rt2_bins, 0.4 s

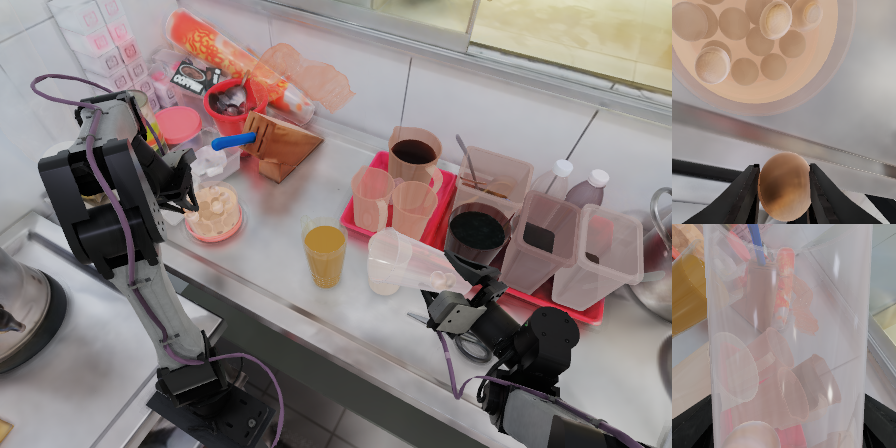R 310 -37 207, 43 90 -1, 50 -23 83, 68. L 258 466 142, 18 -23 -96, 41 -87 28, 23. Camera -60 -49 767, 54 29 -79, 48 -88 0

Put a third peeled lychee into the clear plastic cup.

0 128 128 128 128 128 128 67 128 97 146 129 113 108 197
